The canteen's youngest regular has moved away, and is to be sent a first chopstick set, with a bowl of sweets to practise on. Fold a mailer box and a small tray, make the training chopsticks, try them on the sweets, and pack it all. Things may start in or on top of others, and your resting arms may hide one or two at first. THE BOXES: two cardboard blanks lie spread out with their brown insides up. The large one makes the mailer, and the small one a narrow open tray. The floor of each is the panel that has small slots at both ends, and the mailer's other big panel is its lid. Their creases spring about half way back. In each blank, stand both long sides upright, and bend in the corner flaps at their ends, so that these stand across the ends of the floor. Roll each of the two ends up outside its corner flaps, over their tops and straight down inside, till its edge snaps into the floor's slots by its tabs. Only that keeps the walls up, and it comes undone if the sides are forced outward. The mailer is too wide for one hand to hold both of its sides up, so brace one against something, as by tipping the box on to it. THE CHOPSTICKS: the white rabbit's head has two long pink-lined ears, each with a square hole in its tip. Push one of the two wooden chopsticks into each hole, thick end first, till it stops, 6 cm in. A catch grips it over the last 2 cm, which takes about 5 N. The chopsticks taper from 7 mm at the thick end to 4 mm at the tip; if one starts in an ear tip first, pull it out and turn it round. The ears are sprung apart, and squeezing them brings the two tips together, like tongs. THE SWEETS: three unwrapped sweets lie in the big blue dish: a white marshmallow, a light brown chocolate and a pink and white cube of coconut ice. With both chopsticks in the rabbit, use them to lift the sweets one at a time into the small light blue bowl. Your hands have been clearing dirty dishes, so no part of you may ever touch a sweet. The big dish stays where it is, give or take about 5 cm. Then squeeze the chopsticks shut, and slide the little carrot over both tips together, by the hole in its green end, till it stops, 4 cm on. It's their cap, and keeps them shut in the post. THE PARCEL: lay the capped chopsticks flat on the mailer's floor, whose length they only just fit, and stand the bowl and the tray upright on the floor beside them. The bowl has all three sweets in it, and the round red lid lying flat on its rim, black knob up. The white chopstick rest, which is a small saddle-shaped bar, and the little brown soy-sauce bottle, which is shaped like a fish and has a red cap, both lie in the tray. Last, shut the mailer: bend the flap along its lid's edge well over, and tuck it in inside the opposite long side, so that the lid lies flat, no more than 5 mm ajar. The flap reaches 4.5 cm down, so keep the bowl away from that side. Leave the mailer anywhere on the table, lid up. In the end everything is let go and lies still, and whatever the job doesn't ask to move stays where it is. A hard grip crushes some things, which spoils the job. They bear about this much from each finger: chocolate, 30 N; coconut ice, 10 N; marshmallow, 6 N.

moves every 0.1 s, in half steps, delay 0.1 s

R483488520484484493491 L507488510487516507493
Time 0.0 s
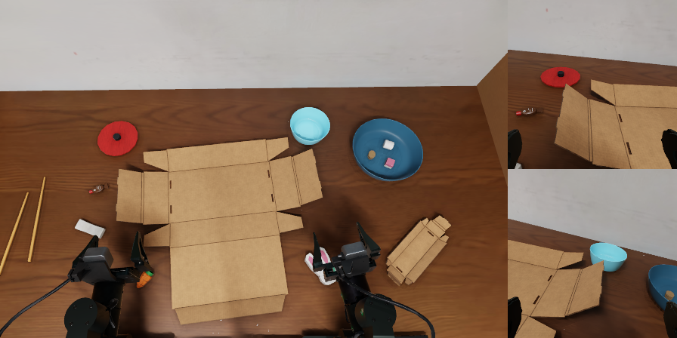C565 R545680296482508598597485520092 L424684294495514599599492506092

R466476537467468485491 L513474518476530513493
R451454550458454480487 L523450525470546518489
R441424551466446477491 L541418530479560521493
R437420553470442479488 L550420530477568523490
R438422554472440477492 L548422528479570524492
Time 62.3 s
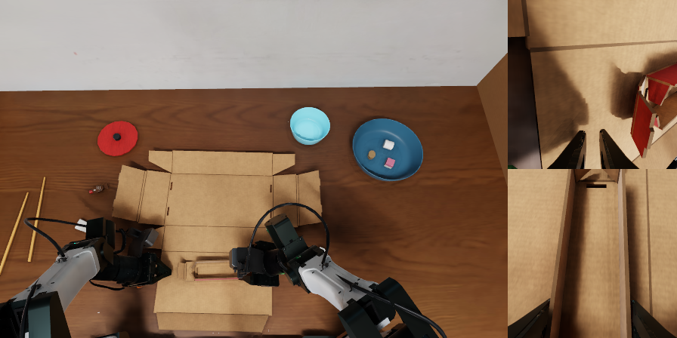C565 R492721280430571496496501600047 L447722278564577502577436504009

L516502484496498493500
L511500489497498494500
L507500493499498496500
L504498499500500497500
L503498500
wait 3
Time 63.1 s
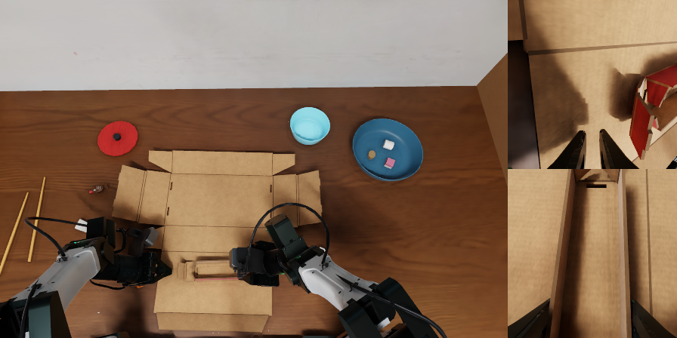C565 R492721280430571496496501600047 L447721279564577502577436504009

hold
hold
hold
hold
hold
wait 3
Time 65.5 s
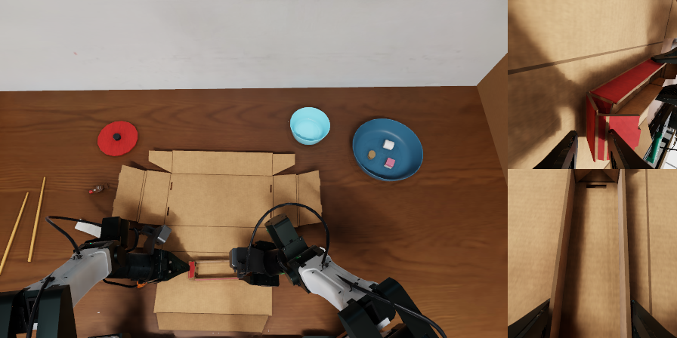C565 R492721280430571497496501600047 L458718280578562503562422502019

L523494489
L523494489
L523494489
L517496489
L511496489
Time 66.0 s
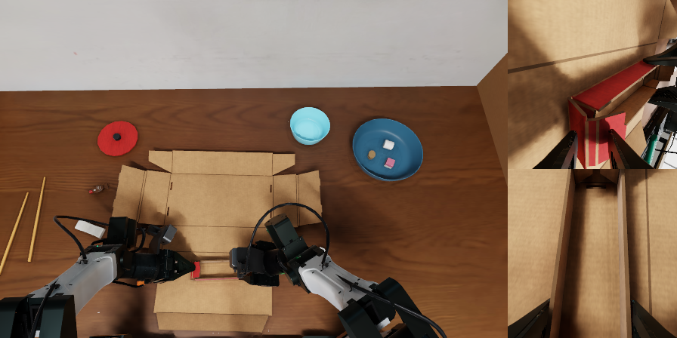C565 R492721280430571497496501600047 L462718281579562504561421502020

L508498489
L507498490
L507498490
L506498489
L506498489
L506498489
L506498489
L507498490
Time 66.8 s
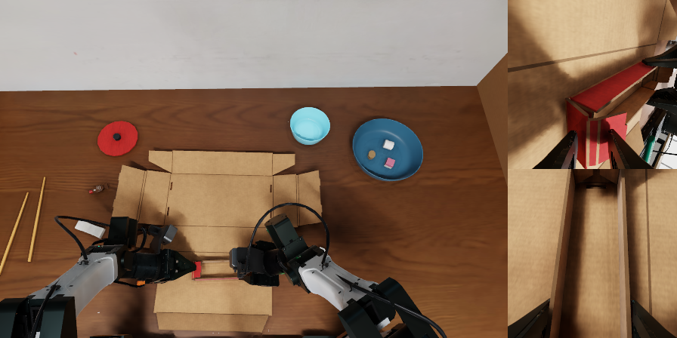C565 R492721280430571497496501600047 L462718281579562504561421504020

L507498490
L504498493
L503500494
L503500494
L503500494
L503500494
L503500494
L503500494
L503500494
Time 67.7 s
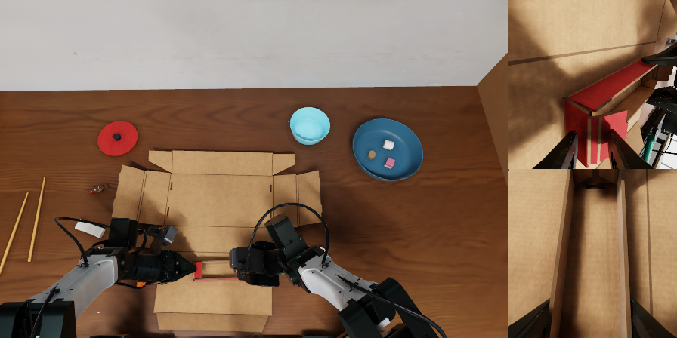C565 R492721280430571496496501600047 L463717280579561504561421504020

hold
hold
hold
hold
L503502500499502513500
L503504500500502525500
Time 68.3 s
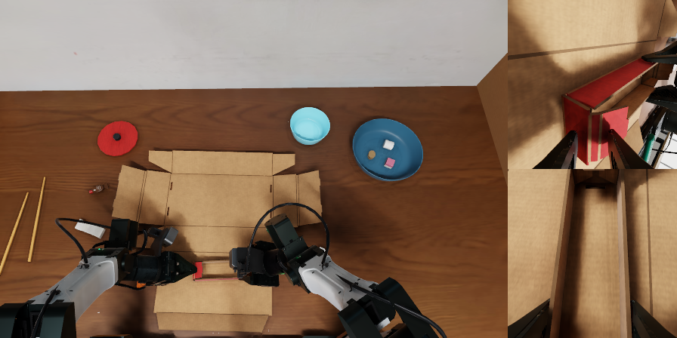C565 R492721280430571496496501600047 L463717279579562503562421504020

L499506504500500537500
L496506507496496541500
L494506509496494544500
L494508509496494544500
L493508510497494545500
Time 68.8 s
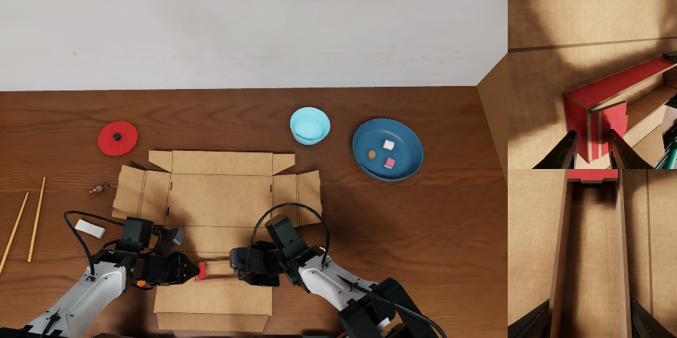C565 R492721280430571496496502600047 L464718278563578502578437501020

L493508510497494545500
L492508511497494545500
L492508514497492545500
L490508516499492547500
L490510516500492548500
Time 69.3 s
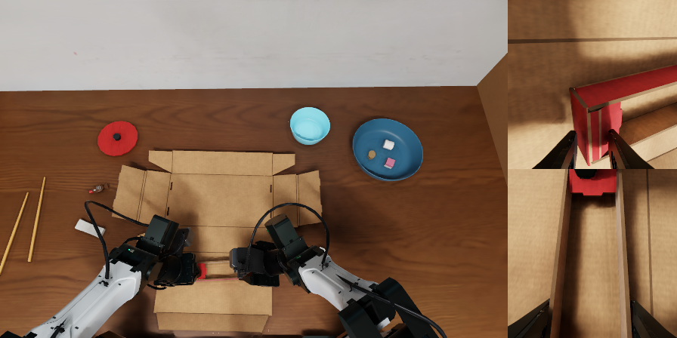C565 R492721280430571496496501600047 L464719277540592500592460502020

L490510518500492548500
L489510520500492548500
L489510523503492548500
L489508523506492548500
L487506521504494535500
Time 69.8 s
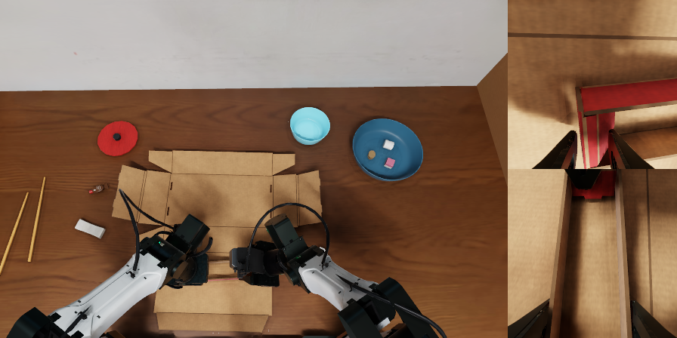C565 R492721280430571496496501600047 L465721277513599497599487502020

L487504521506494523500
L489502520506494514500
L490500518504496513500
L490500518504498510500
L490500518504498510500
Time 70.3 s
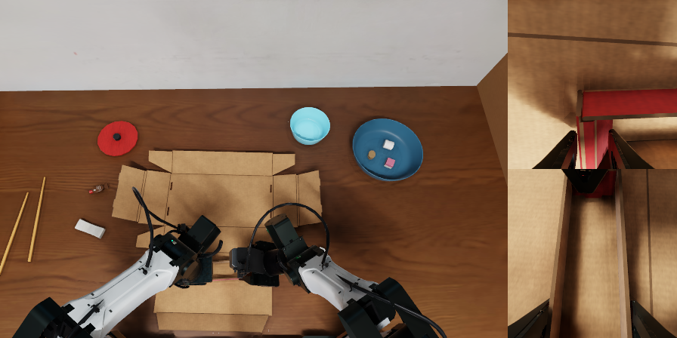C565 R492721280430571496496501600047 L465722277505600497600495504020

L490500518504498510500
L490500518504498510500
L490500518504498510500
L490500518504498510500
L490500518504498510500
L492498517504500510500
L492498514504500507500
L494498511504500504500
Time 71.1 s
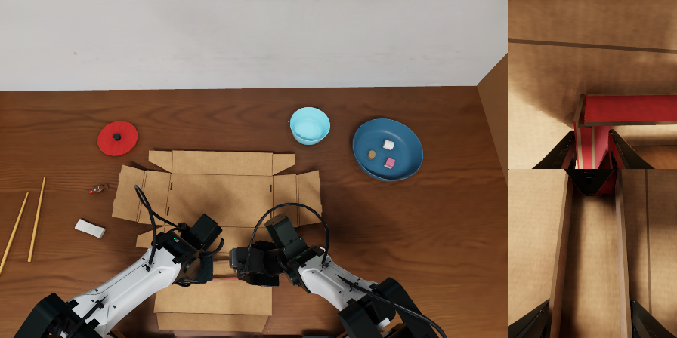C565 R492721280430571496496501600047 L464722278502600497600498504020

L494498509
L496498507
L496498507
L496498507
L494498509
L496498507
L496498507
L497498506
L497498506
L497498506
L496498507
L496498507503500503495
L496498507503500503495
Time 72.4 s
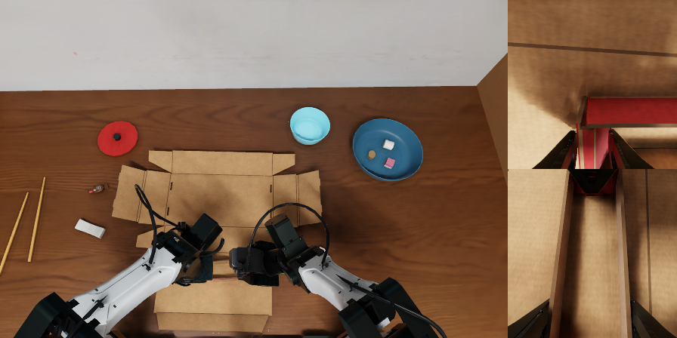C565 R492721280430571496496501600047 L464722279501600498600499504019

L496498504501500501492
L496498504501500501494
L496498504501500499494
L497498503
hold
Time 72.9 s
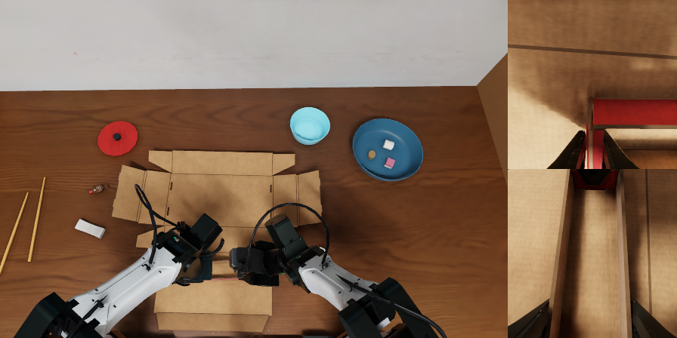C565 R492721280430571496496501600047 L463722279500600499600500504009

L496498501
L496498501
hold
hold
hold
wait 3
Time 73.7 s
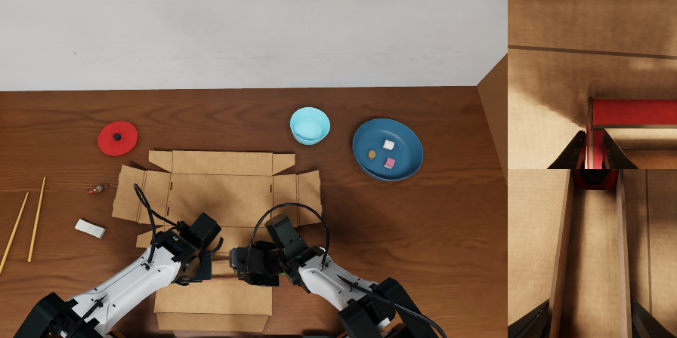C565 R492721280430571496496501600047 L463722279501600498600499504009

hold
hold
hold
hold
hold
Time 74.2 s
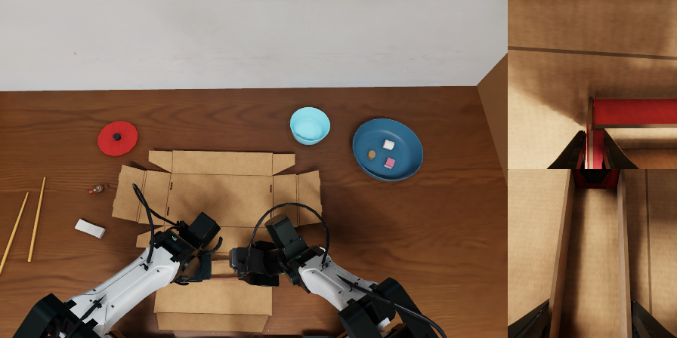C565 R492721280430571496496501600047 L463722279501600498600499504009

hold
R500500500500500500513
R500500500500500500513
R500500500501500501507
L506502494
L506502494
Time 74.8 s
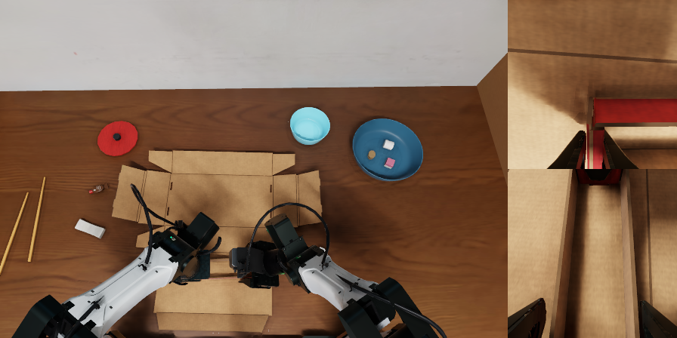C565 R492721280430571496496502600059 L462721280500600499600500504009

L506502494
R500478500 L506502494
R501456499 L506502494
R504440504503500497500 L504502496
R504436510506498491500
R517452514508498472507
R528466517511496455507
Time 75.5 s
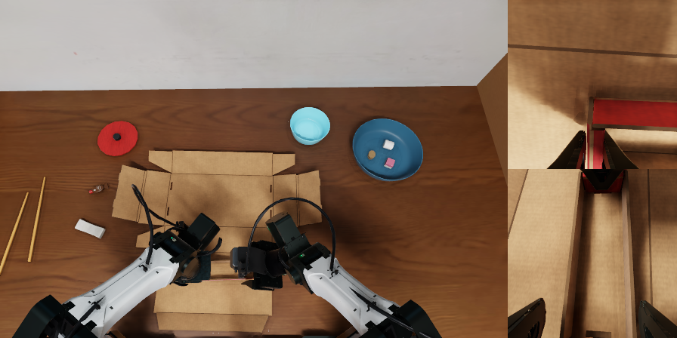C565 R494714278435575494497506600061 L462722279501600499600499504009

R537478523515496442509
R544482530521496436506
R531490531521498456500
R517496531517498474500
R509500520510498487500
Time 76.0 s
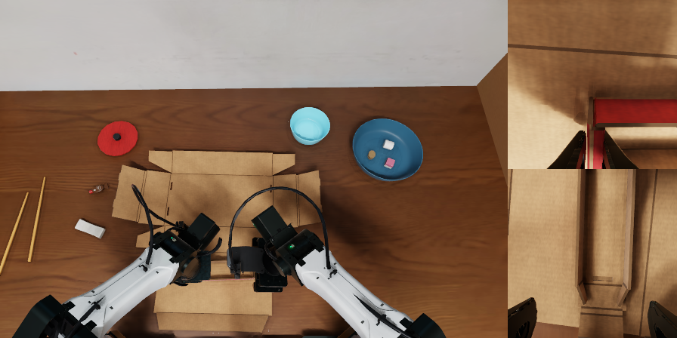C565 R501710279463593495497504600071 L462722279501600499600499504009

R501500513506498494500
R497500508
R496498507
R496498507
R496498507
R496498507
R496498507
R494498506
R494498506
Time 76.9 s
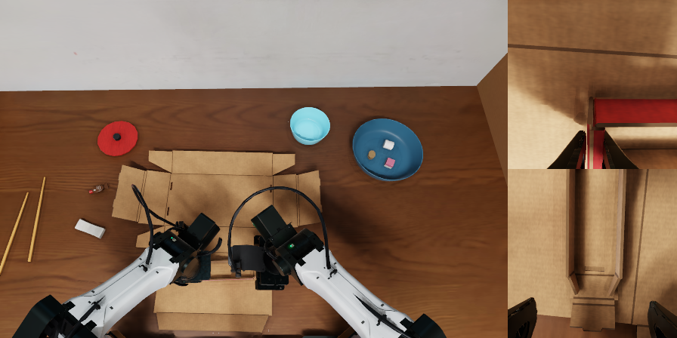C565 R503710280466594498498501600071 L462722279501600499600499504009

R496500504
R497500503
R497500503
R497500503
R497500503
R497500503
R497500503
R496500501
R496498501
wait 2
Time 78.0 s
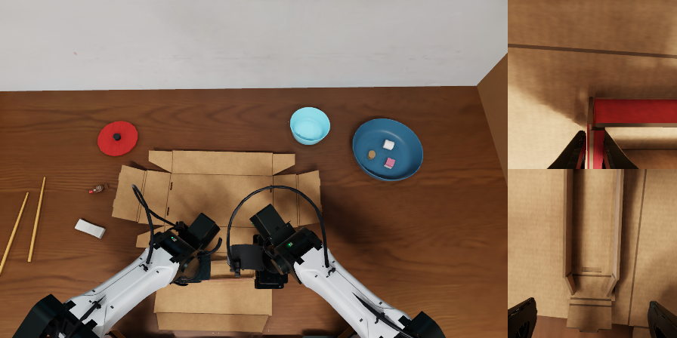C565 R502710281466594498497501600071 L462722279501600498600499504009

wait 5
R501512499
R501524496
R501532493
R508542486
R513538482494500494500
R513536482494502494500
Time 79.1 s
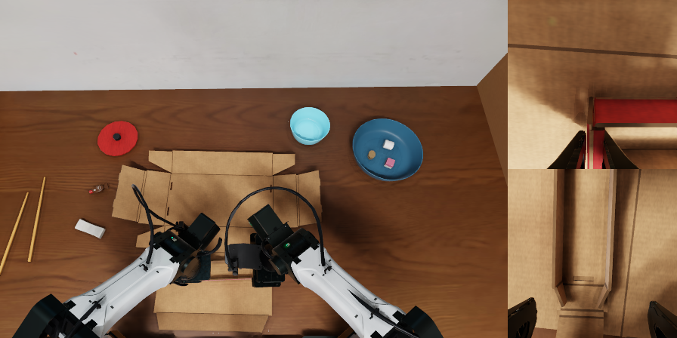C565 R501712282465594500496498600071 L462722279501600498600499504009

R511534486
R513536484
R513536484494502497500
R513534484494502497500
R513534484494502497500
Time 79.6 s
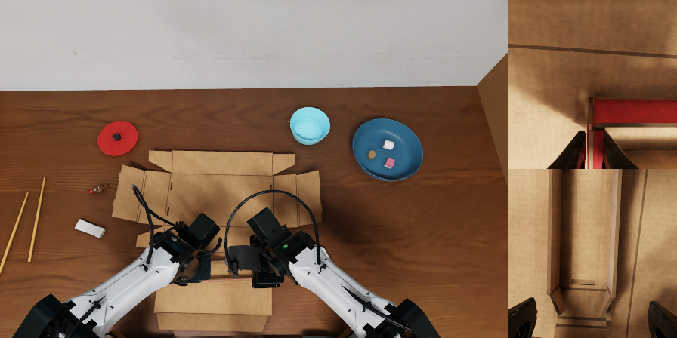C565 R501716282465594500496498600071 L462722279501600498600499504009

R513530484494502497500
R513524484494502497500
R513520484
R513518484
R513518484
R513516484
R513516484
R511516486
R511516486
R513516484
R511516486
R511516486
R513516484
R511516486
R511516486
R511516486
R513516484
R513516484
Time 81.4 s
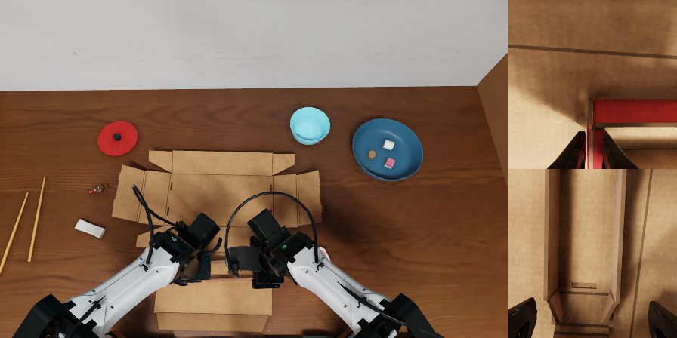C565 R501718282466594500496499600071 L462722279501600498600499504009

R508512489
R506510491
R506510491
R506510491
R507510490
R507510490
R507508493
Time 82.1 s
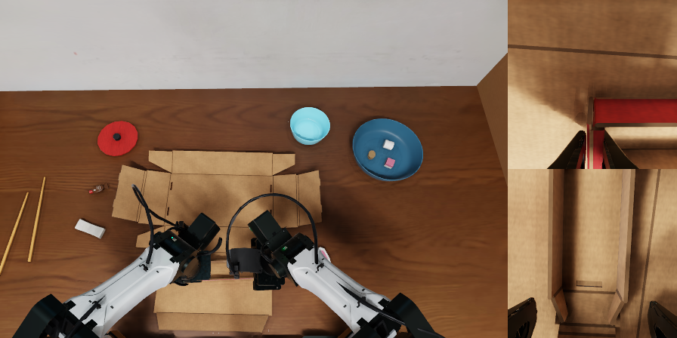C565 R501719281466594499496499600071 L462722279501600498600499504009

R506506494
R506506494
R507508493
R507510490
R506504494
R500500500
